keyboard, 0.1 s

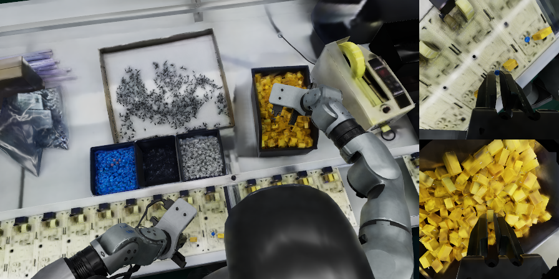R 214 709 380, -18 90 39, 30 -32 90, 8. L -62 717 46, 32 94 13, 78 -19 -59, 7. Camera 798, 0 93 37, 100 0 0

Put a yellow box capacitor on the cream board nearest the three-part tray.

R> x8 L> x5
